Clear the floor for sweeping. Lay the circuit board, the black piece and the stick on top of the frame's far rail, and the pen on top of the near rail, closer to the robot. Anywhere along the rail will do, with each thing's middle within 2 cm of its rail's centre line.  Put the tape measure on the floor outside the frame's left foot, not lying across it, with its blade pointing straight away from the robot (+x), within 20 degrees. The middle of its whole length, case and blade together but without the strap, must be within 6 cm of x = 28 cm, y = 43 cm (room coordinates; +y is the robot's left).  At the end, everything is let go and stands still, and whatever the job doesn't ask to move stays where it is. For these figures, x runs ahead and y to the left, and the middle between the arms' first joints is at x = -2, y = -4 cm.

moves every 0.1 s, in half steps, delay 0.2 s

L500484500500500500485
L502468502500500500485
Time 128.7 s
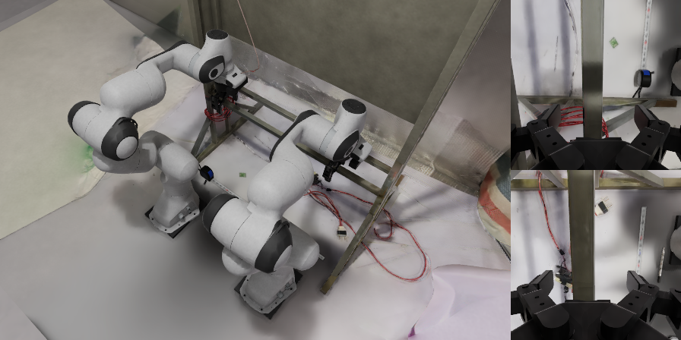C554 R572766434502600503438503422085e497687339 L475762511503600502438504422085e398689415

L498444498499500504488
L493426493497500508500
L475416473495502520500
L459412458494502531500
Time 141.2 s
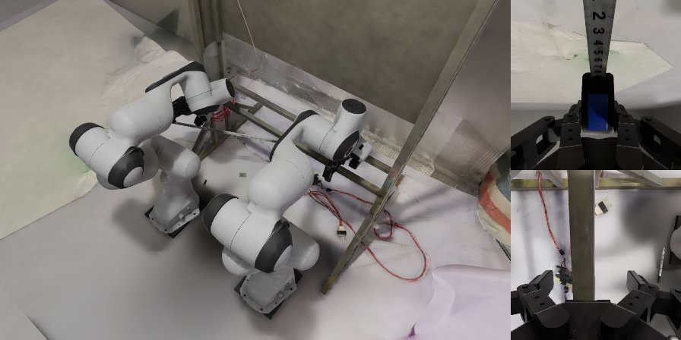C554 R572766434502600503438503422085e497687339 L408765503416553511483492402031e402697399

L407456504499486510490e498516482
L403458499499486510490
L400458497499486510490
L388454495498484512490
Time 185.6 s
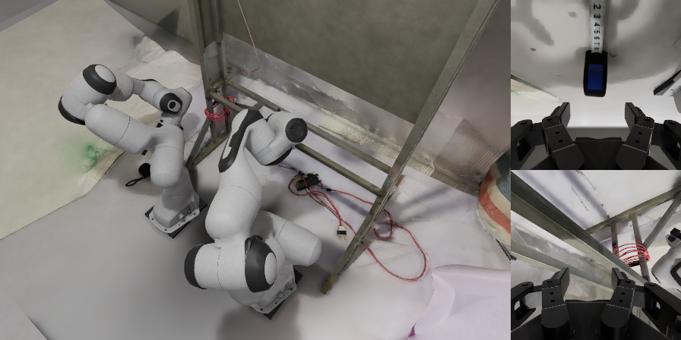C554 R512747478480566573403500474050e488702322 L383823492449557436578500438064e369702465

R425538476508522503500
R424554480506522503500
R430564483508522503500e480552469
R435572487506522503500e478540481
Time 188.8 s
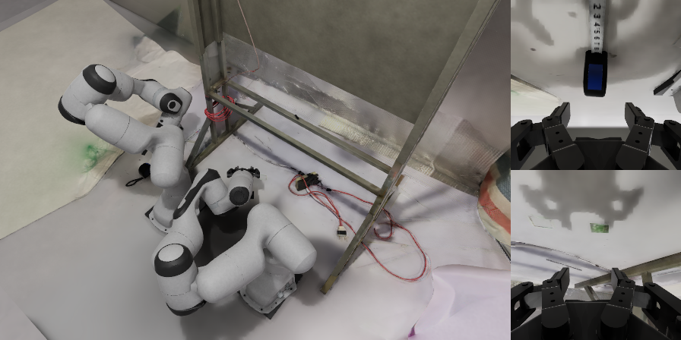C554 R490823479502562579400502502050e449752333 L383823492449557436578500438064e369702465

R478558531493496505500
R478554525493496505500
R479550521493496505500
R479550519493494505500
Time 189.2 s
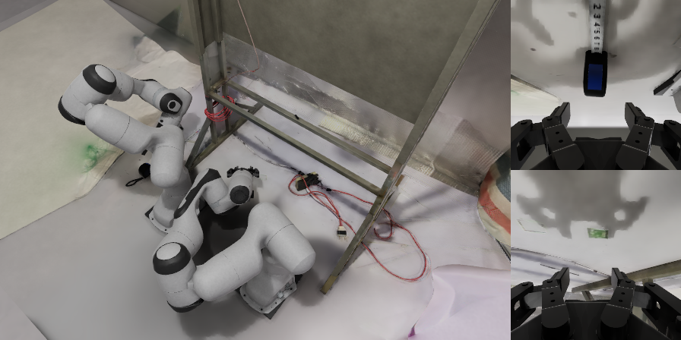C554 R490828483502562579400502501050e447758336 L383823492449557436578500438064e369702465

R479550519493494505500
R481550520492494503500
R482544518492496503500e488512533
R482540514493496505500
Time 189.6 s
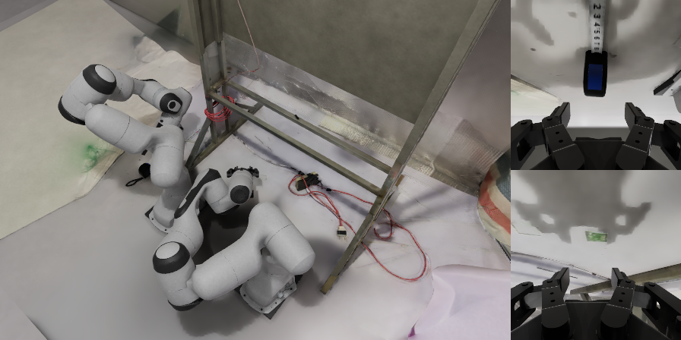C554 R489830485501562578400502500050e446760338 L383823492449557436578500438064e369702465

R483536510493496505500
R483534508493496505500
R481534506493496505500
R481534506493496505500
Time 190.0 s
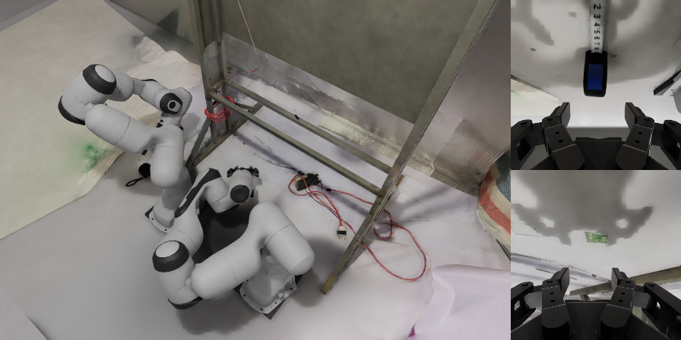C554 R489831486501562578400502500050e446762339 L383823492449557436578500438064e369702465

R485530506494498503500
R491520507
R495508505
hold
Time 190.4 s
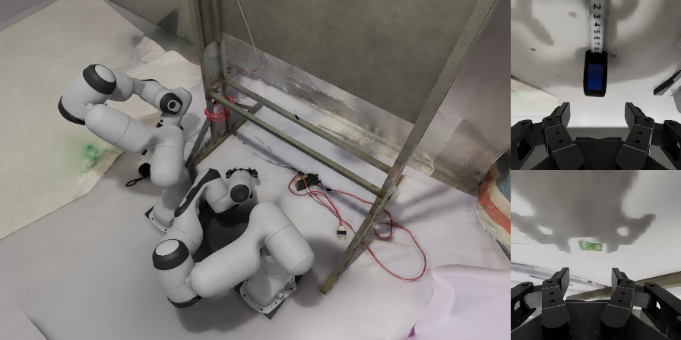C554 R487835486499564577400501498050e445762341 L383823492449557436578500438064e369702465

hold
R501498496
R501496496
R501496496
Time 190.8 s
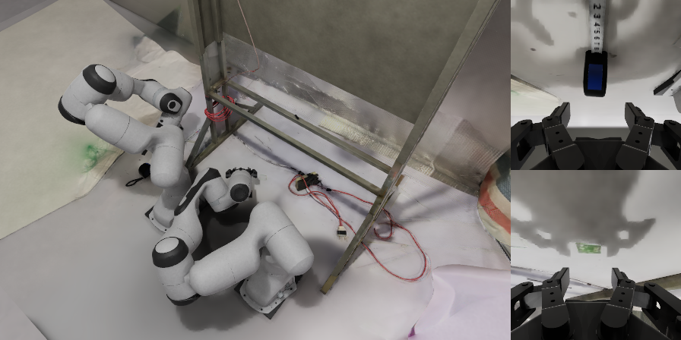C554 R487836487499565576400500498050e445762342 L383823492449557436578500438064e369702465

R501496496
R501498496
R501496496
R501496496
R500496498
R501508496
R501520496
R500528498
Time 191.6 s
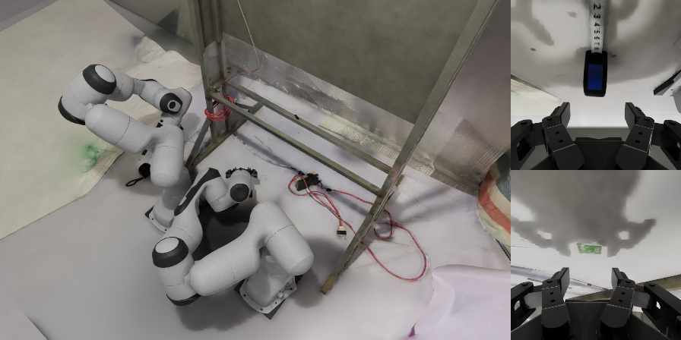C554 R487836487499565576400501498050e445762342 L383823492449557436578500438064e369702465

R500532498
R498528502
R497524506
R497520508
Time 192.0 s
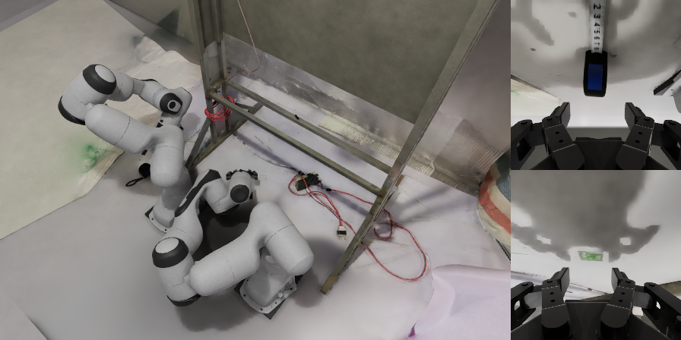C554 R488839486499566575400501498050e445763342 L383823492449557436578500438064e369702465

R497516508e496510512
R497516508e496508512
R499514508
R499514508
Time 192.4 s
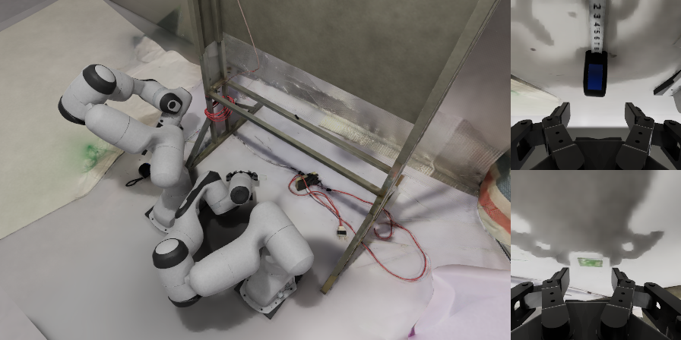C554 R488840486499566575400501498050e445764342 L383823492449557436578500438064e369702465

R501512508
R501512508
R501510510
R501510510
R503510508
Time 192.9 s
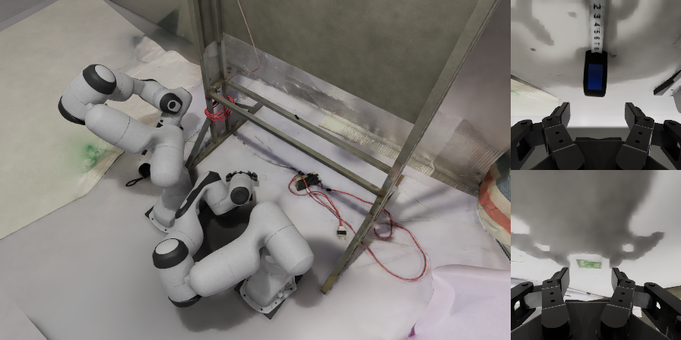C554 R487841485499566575400501498050e445764342 L383823492449557436578500438064e369702465

R503506506502502500472
R503502504502502500472
R502500502502500500476
R498502500500500500486
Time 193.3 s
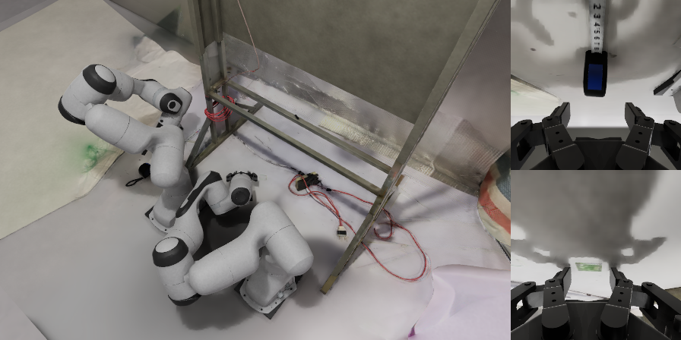C554 R487842486498565576400500498041e445765343 L383823492449557436578500438064e369702465

R498502500500500500494
R498502500500500500494
R498502498500500500494
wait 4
R498496498
R498490498
R498472498
R498452498
R498452498
R499458496
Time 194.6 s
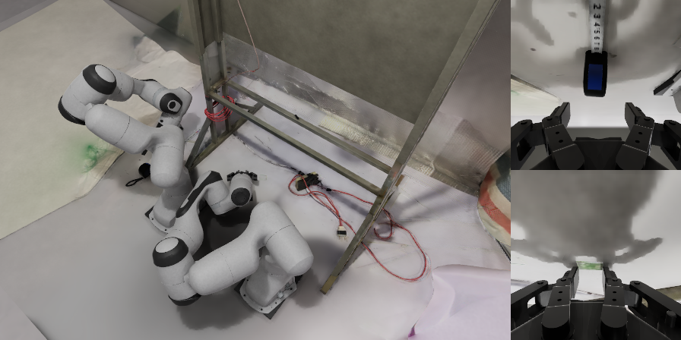C554 R488842487499564577400500498028e445765343 L383823492449557436578500438064e369702465

R502470488
R504476486
R504478486
R504478486
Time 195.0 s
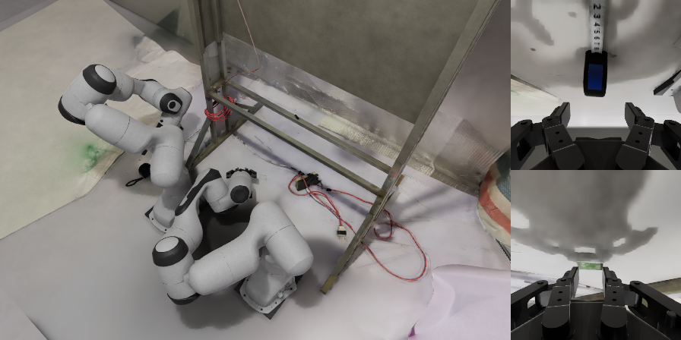C554 R487839488499563577400500498028e445764343 L383823492449557436578500438064e369702465

R502480488
R499486490
R499494494
hold
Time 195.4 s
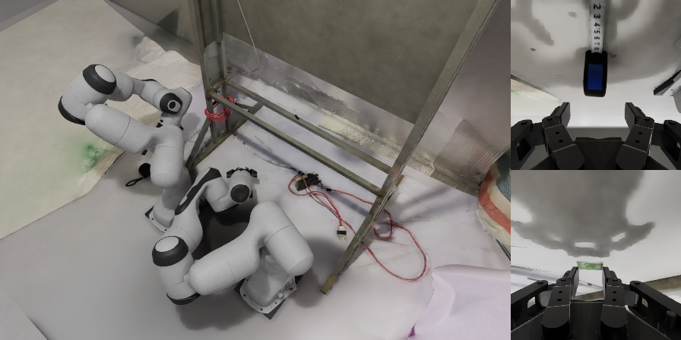C554 R488836487499564577400501498028e445762343 L383823492449557436578500438064e369702465

hold
R499502504
R499502504
R499502504
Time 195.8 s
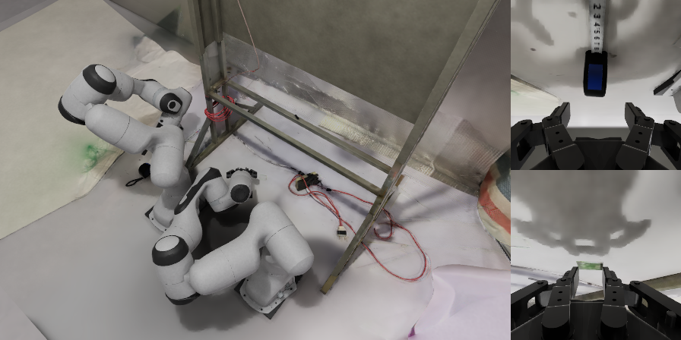C554 R487836486499564576400500498028e445760342 L383823492449557436578500438064e369702465

R499502504
R499502504
R499502504
R499502504
R499502504
R502482498
R505462493502498500490
R508430485506496503490
R511406475508494503490
R511380465507492505490
R509366459505490505490
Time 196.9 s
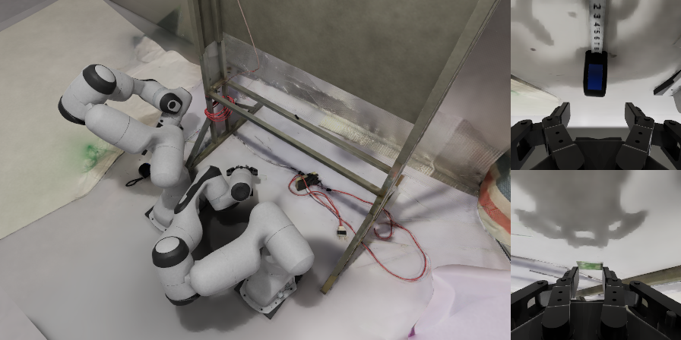C554 R488830487498563578400501497028e446759340 L383823492449557436578500438064e369702465

R505358458505492507490
R505358458503492506490
R505364460503492508490
R507368465501492508490
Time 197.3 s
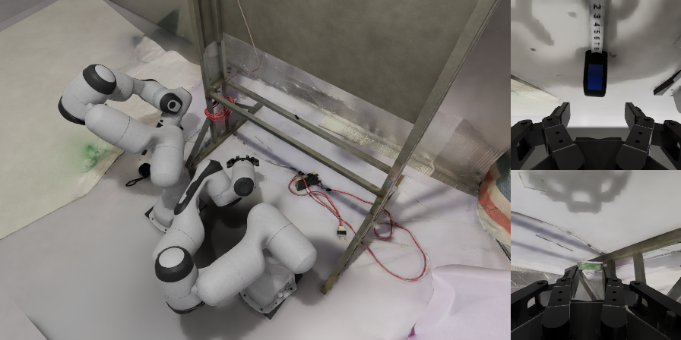C554 R489808485495558582400501493028e450752331 L383823492449557436578500438064e369702465

R508370467501492506490e563386452
R510370469501494506490e569390453
R516372470503494506490
R524372471503496504490
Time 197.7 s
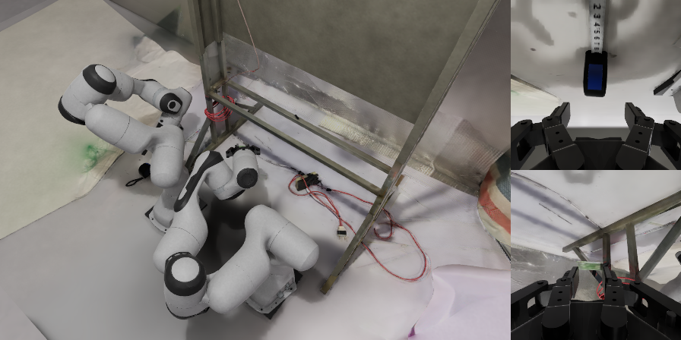C554 R489785481491554584401500489028e457741323 L383823492449557436578500438064e369702465

R538374475504498503490
R549374480506500503490e565434468
R572386489504504503490e546438488
R591396496502508502490
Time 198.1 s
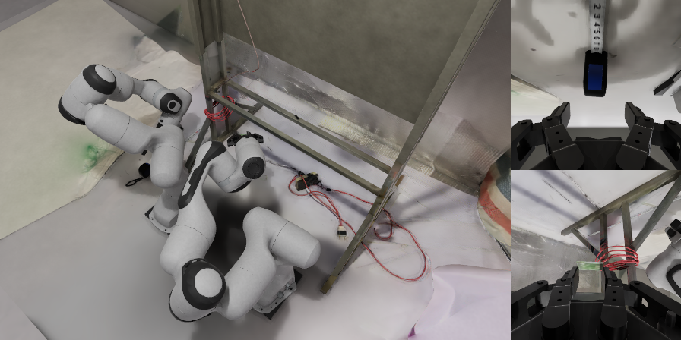C554 R491763478487552585401500485028e465732317 L383823492449557436578500438064e369702465

R602428503496510501490
R602454509494510503490
R603472516492510503490
R574486518492506501490
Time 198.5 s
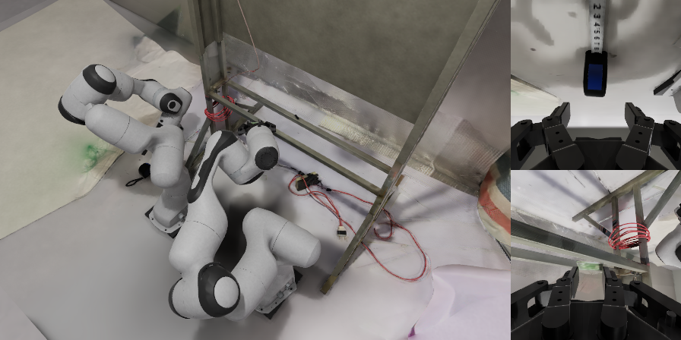C554 R503746476490550586401500488028e470726315 L383823492449557436578500438064e369702465

R576492520492504499490
R580494523492504497490
R594494522490506497490
R576496522492504499490
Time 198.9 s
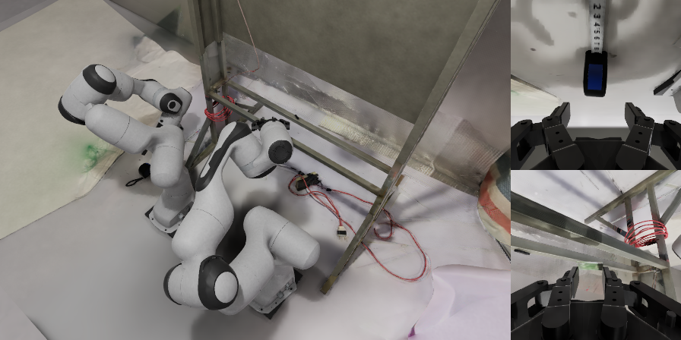C554 R515743477493553585400498493028e468722320 L383823492449557436578500438064e369702465

R580500523492504499490
R584504523490504499490
R596506521490504499490
R576504520492502499490
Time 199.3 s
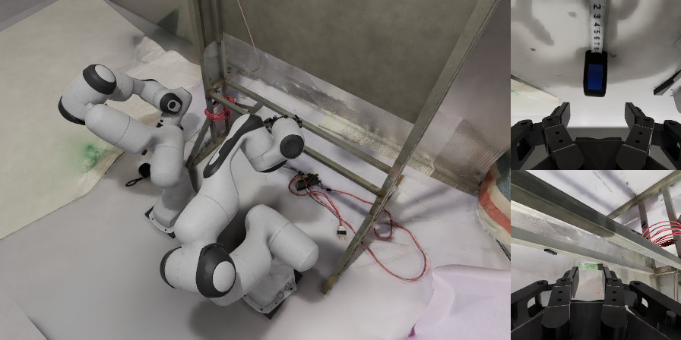C554 R526743478497556583400499497028e467716327 L383823492449557436578500438064e369702465

R582506521492502501490
R586508519490502499490
R590510518490504499490
R579508516492502499490
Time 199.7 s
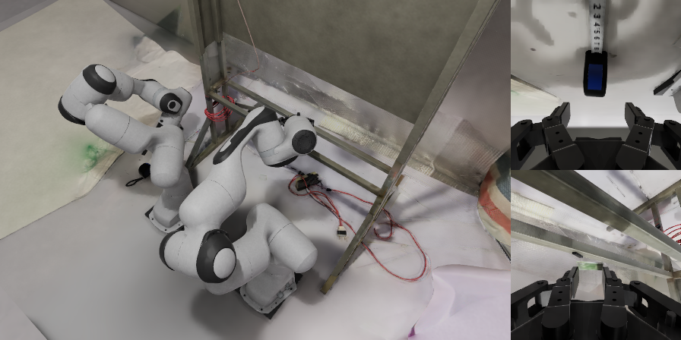C554 R537744479500559581400499501028e467709335 L383823492449557436578500438064e369702465

R568516517494500501490
R556520516494500501490
R551522515
R545520514
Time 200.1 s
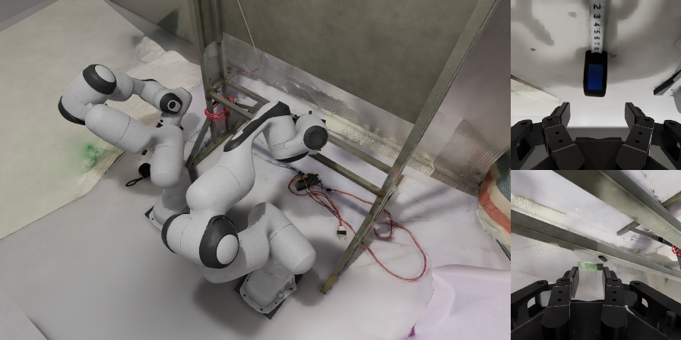C554 R547745479503562579400499504028e468704342 L383823492449557436578500438064e369702465

R541516511496498497490
R539514511
R537512511
R537510511498500498490
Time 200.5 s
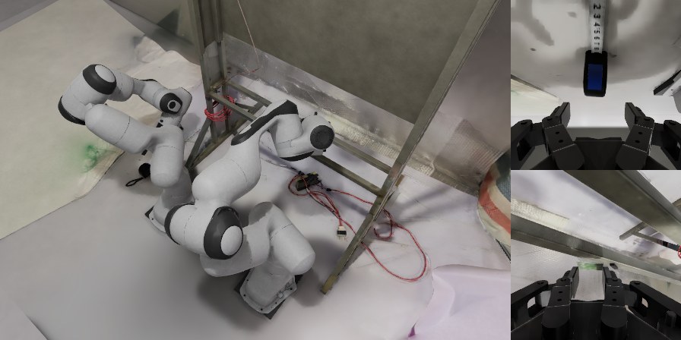C554 R551749480502564577400499504028e471700346 L383823492449557436578500438064e369702465

R537510511
R537508511
R531506510
R527502510
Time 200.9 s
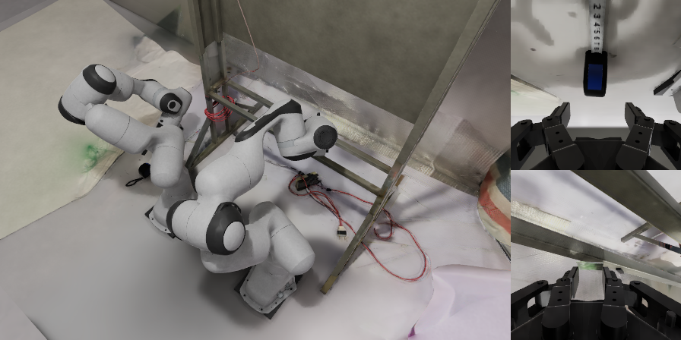C554 R553750480502565576400499504028e472698348 L383823492449557436578500438064e369702465

R525500511
R523500509
R523500509
R521500509
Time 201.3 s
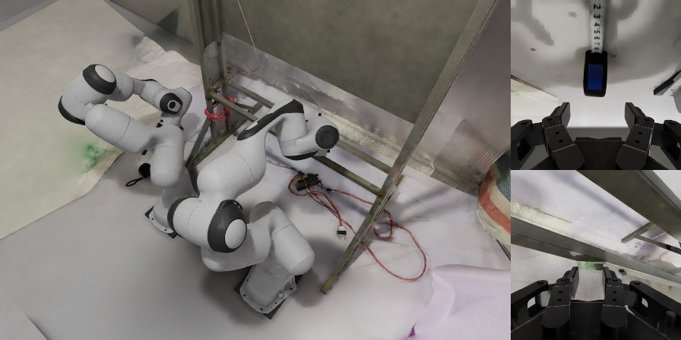C554 R554751480502565576400499504028e473697349 L383823492449557436578500438064e369702465

R513500508
R507500507
R499498504
hold
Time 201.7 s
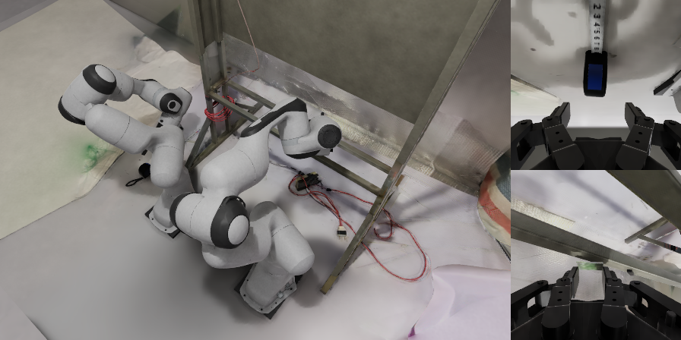C554 R557751481503565576400500504028e474695351 L383823492449557436578500438064e369702465

R496498499
R496498497
R496500497
R496500497
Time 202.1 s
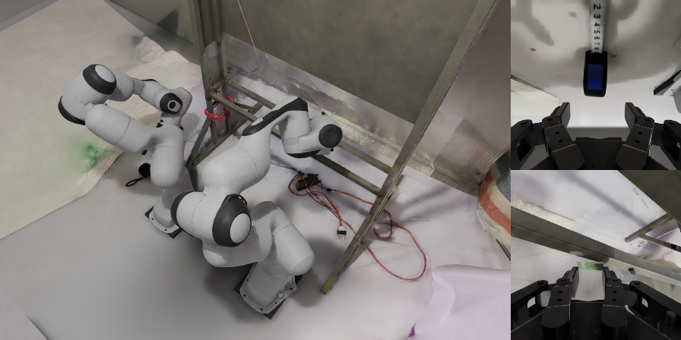C554 R557751481503565576400500504028e475695351 L383823492449557436578500438064e369702465

R496500497
R496500497
R496500497
R496502497
R496502497
R498504498
R498504498
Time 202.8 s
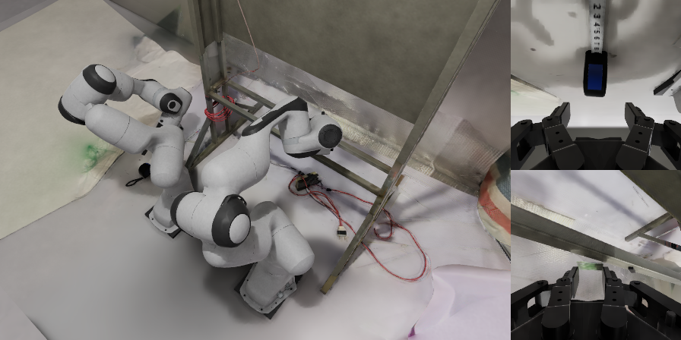C554 R557750481503564577400500504028e475695351 L383823492449557436578500438064e369702465

R498504498
R498504498
R498502498
hold
hold
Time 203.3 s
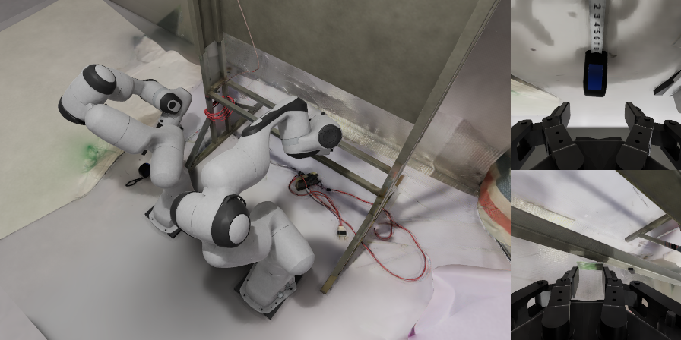C554 R557751481503564576400500504028e474695351 L383823492449557436578500438064e369702465

hold
R494506497
R493510495
R493512495
R496512497
R498508498
R502506500
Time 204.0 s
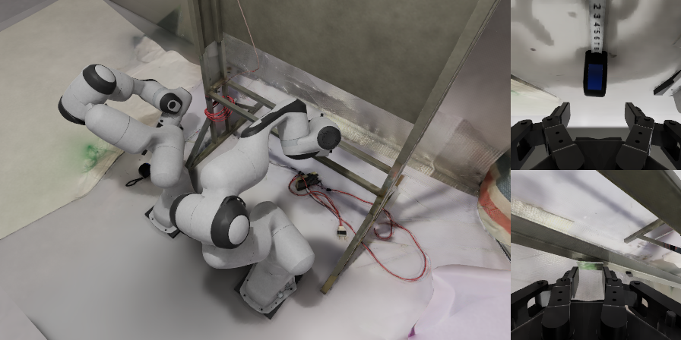C554 R556752480503565576400499504028e474696351 L383823492449557436578500438064e369702465

hold
hold
R504500501500502498517
R504500503500502498517
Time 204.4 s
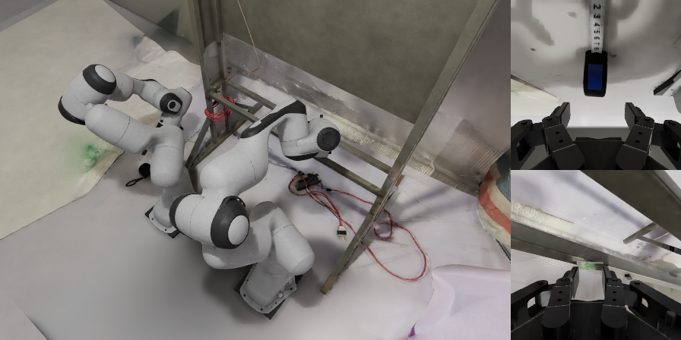C554 R556753480502565576400499504028e474696350 L383823492449557436578500438064e369702465

R502500502500500498517
R500500502500500498508
R500500500
hold
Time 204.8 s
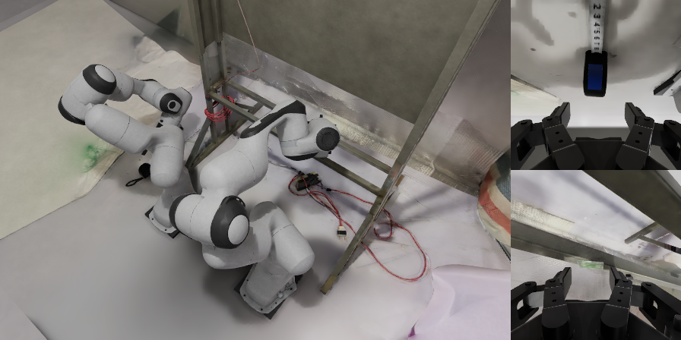C554 R556753480503565576400500505045e474696350 L383823492449557436578500438064e369702465

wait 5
R498490500
R498478498
R485462488494496497500
R473450478489492494500
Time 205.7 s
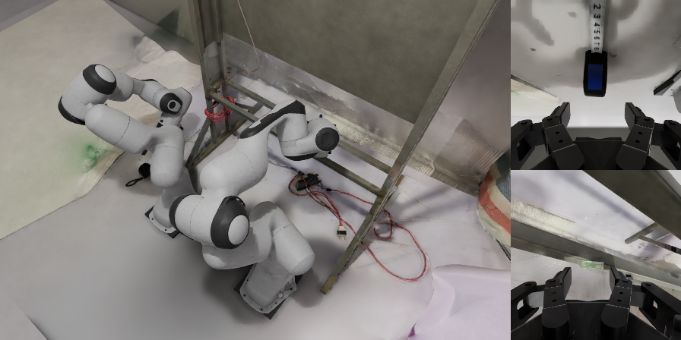C554 R556753480504564576400500504045e473696350 L383823492449557436578500438064e369702465

R449454461481486493493
R430464446475482491493
R440478452479486493495
R437488443475488491500
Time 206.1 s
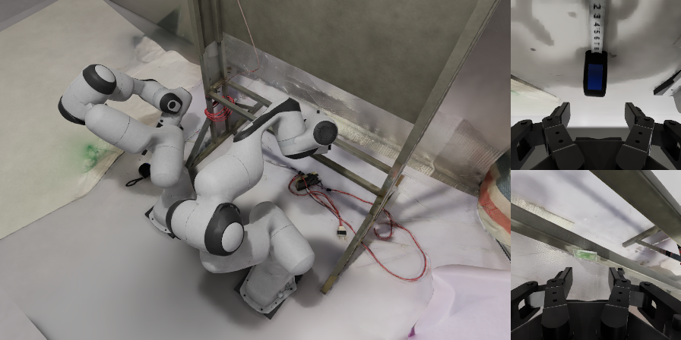C554 R553748478503568573400505499041e470700347 L383823492449557436578500438064e369702465

R434500433471486490500
R436506431471488490500
R435510425469488488500
R432514420467488488500
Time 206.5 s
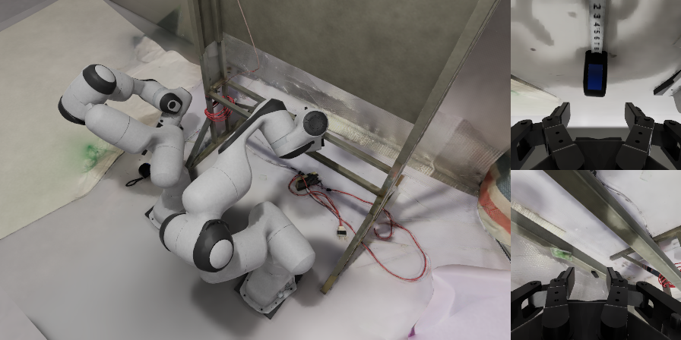C554 R543746472501576565401511489038e465708341 L383823492449557436578500438064e369702465

R441516426469490488500
R441526424469492488500
R444536422466492485500
R453538429467494488500
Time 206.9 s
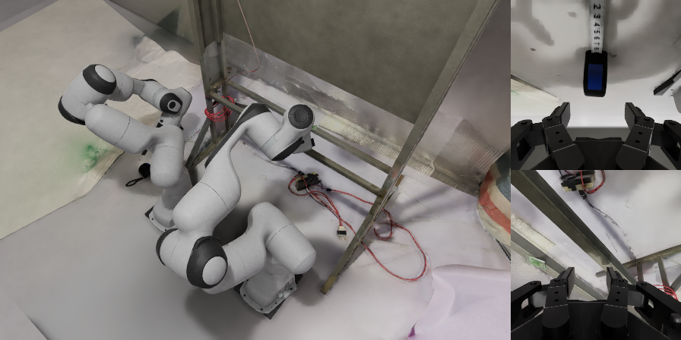C554 R533747464502583555404516478038e462716334 L383823492449557436578500438064e369702465

R459552432466494485500
R464564435464494483500
R472564440466496485500
R476572440466496485500
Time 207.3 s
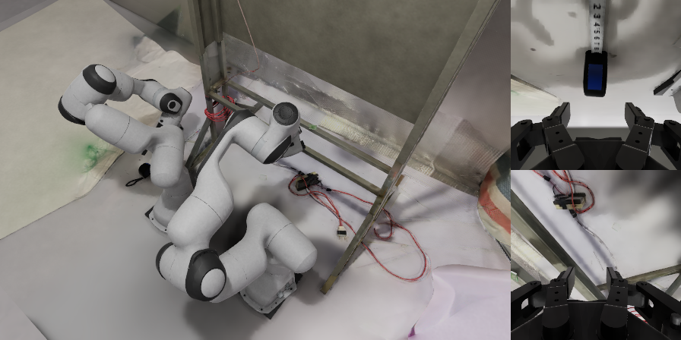C554 R524753457504590544407519468038e461722329 L383823492449557436578500438064e369702465

R480578441466496485500
R484580441466496485500
R486584442464496483500
R488586440464496483500e497520490
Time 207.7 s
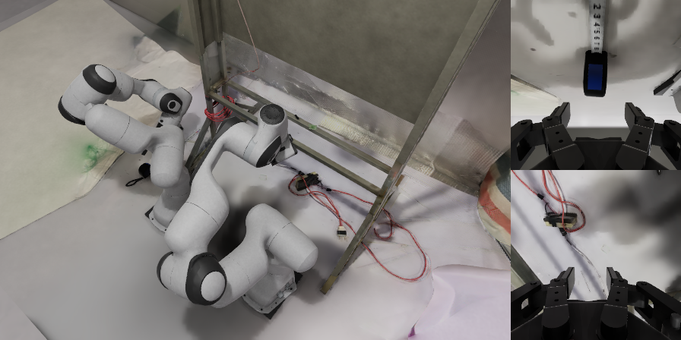C554 R519763451508595531411520459038e462725326 L383823492449557436578500438064e369702465

R490588440464496483500e497518492
R494590441464496483500
R494588441466494483500
R494590441466494485500
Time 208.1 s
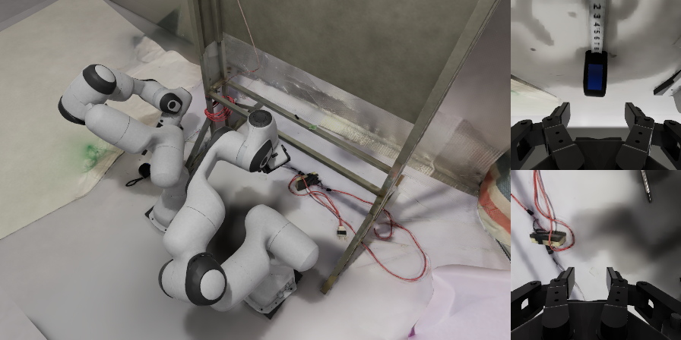C554 R516776445514598517415520451038e462727324 L383823492449557436578500438064e369702465

R492590440465494487500
R490592440465494489500
R488592442465494489500
R488590440467492492500
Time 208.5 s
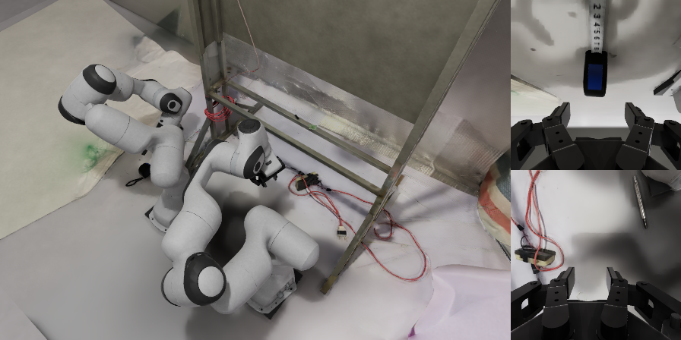C554 R516789438522597503420520444038e463728322 L383823492449557436578500438064e369702465

R490590440467492492500
R492590440469492490500e503480510
R494588439469492490500e503480510
R496586439471490490500
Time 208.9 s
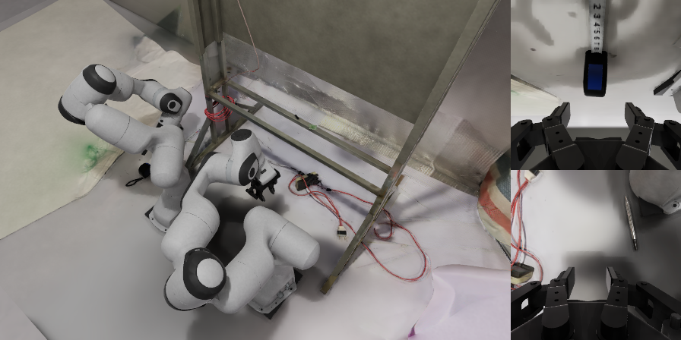C554 R514803430528596490424515437038e464727322 L383823492449557436578500438064e369702465

R498584437471490490500
R500582436473490490500
R499582433473490490500
R498576435475490491500
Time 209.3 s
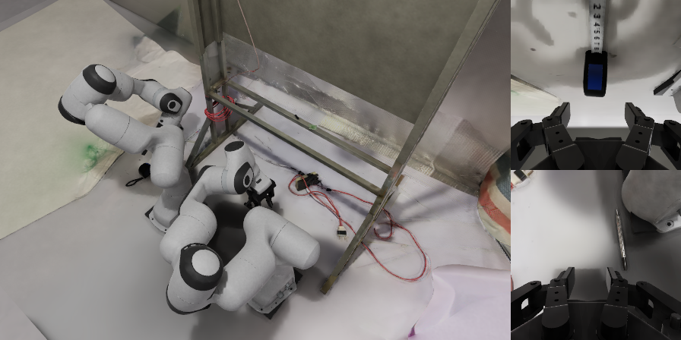C554 R513815422534592479429511431038e464725323 L383823492449557436578500438064e369702465

R499558447481494493500
R500548454482494496500e498488514
R499540460484496496500e494494511
R501536462486498496500
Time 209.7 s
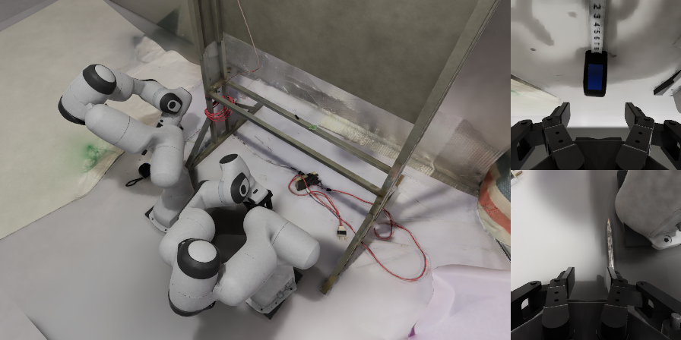C554 R513825414540587472434506425038e464723324 L383823492449557436578500438064e369702465

R502530466489498494500
R502526472488500496500
R501522476490500497500
R499520480492500499500
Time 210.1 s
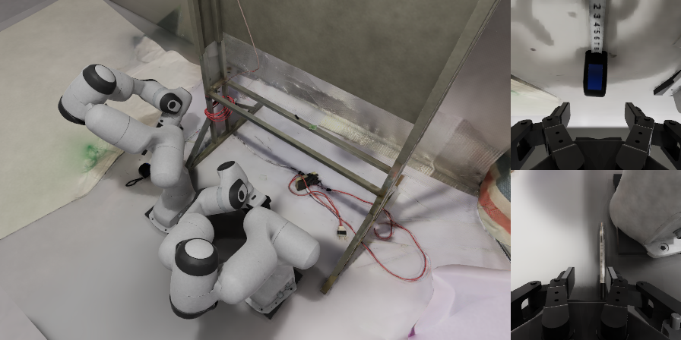C554 R513830409543584468437503423038e464724324 L383823492449557436578500438064e369702465

R498518482492502499500
R498518482492502499500e488504513
R498518482492502499500e486508512
R500514486492502499500
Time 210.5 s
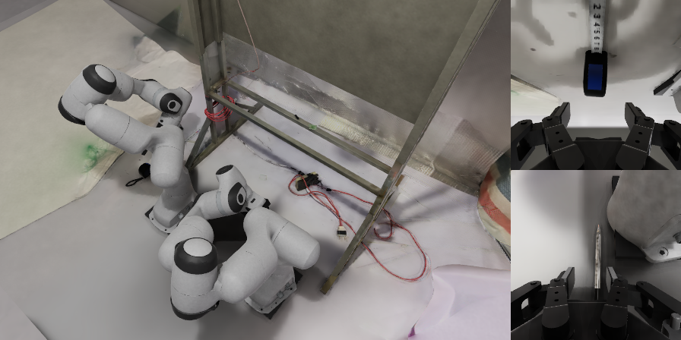C554 R513833406545583467438502421038e464724323 L383823492449557436578500438064e369702465

R501508490494504499500
R501504494494504499500
R501502496496504499500
R501502496496506499500
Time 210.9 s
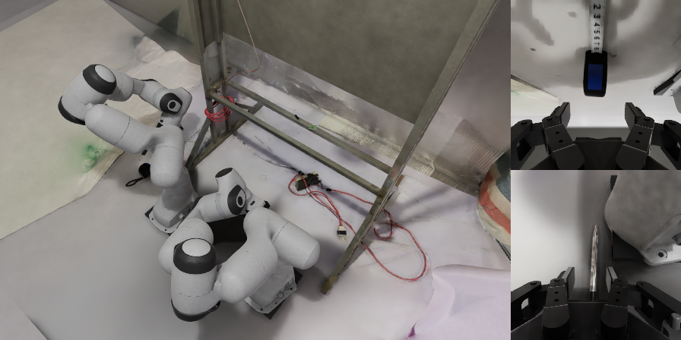C554 R513835405545583466439501421038e464724323 L383823492449557436578500438064e369702465

R501502496496506499500
R501500496496506499500
R496500497
R495500495
R497500496
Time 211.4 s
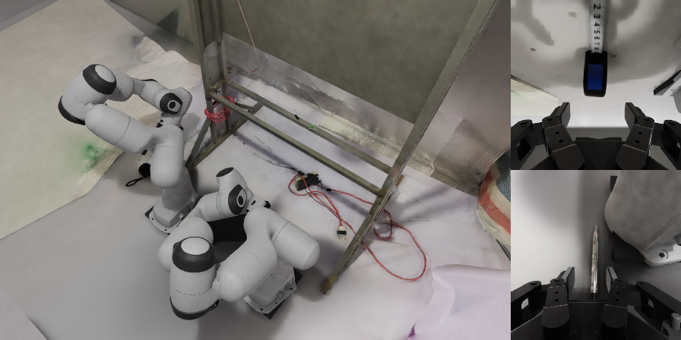C554 R514835405545582465438501422038e463724324 L383823492449557436578500438064e369702465

R499498496
hold
hold
hold
